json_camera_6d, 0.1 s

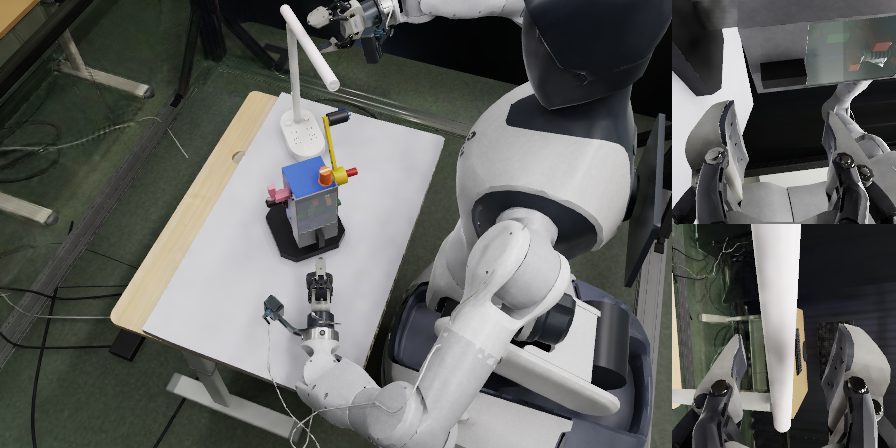R -46 -400 1253, -91 40 -7, -23 -65 -72, 59. L -36 94 1284, -3 -89 46, 6 -47 -88, 59. Camera 1244, 0 -54 -84
{"right": {"position": [-0.046, -0.400, 1.253], "rotation": [0.333, 0.641, -0.692, -0.233, -0.655, -0.719], "gripper": 0.059}, "left": {"position": [-0.036, 0.094, 1.284], "rotation": [-0.998, -0.001, -0.066, 0.059, -0.466, -0.883], "gripper": 0.059}}

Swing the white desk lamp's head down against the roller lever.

{"right": {"position": [-0.030, -0.406, 1.259], "rotation": [0.324, 0.644, -0.693, -0.240, -0.653, -0.718], "gripper": 0.060}, "left": {"position": [-0.036, 0.094, 1.284], "rotation": [-0.998, 0.000, -0.066, 0.058, -0.465, -0.883], "gripper": 0.060}}
